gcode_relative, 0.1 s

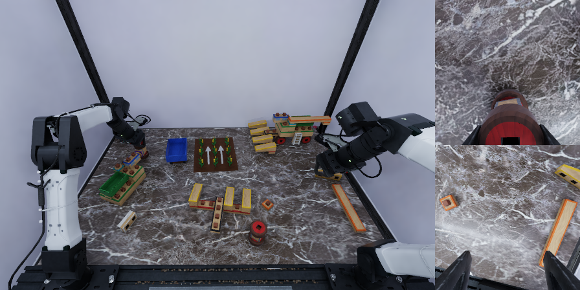R 241 -328 201, 39 11 -91, 27 -96 0, 63. L 519 372 78, 36 -14 -92, -34 -94 1, 51. Camera -179 3 660, 76 1 -65, 0 -100 -1

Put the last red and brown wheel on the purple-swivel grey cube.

T1 G91 G1 X0.0 Y0.0 Z0.0 A0.0 B0.0 C0.0 S64.1
T2 G91 G1 X-0.1 Y0.0 Z-0.4 A0.0 B0.0 C0.0 S9.5
